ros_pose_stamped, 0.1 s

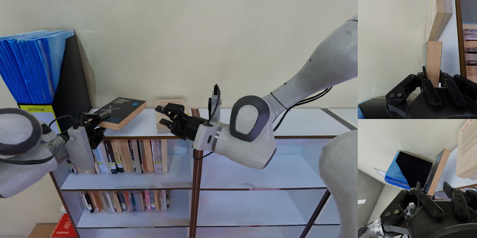R 422 46 408, 58 81 3, 28 -16 -94, 58. L 466 244 360, 88 -48 0, -1 -2 -100, 28. Camera -135 0 715, 87 -2 -50, -2 -100 1
right_pose: {position: {x: 0.4223, y: 0.0459, z: 0.4077}, orientation: {x: -0.688, y: 0.099, z: -0.329, w: 0.640}}
right_gripper: {position: 0.0576}
left_pose: {position: {x: 0.4656, y: 0.2444, z: 0.3599}, orientation: {x: -0.367, y: 0.605, z: -0.612, w: 0.353}}
left_gripper: {position: 0.0284}

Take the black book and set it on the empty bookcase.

right_pose: {position: {x: 0.4257, y: 0.0616, z: 0.4027}, orientation: {x: -0.685, y: 0.154, z: -0.279, w: 0.655}}
left_pose: {position: {x: 0.4670, y: 0.2164, z: 0.3873}, orientation: {x: -0.363, y: 0.608, z: -0.607, w: 0.361}}
left_gripper: {position: 0.0000}
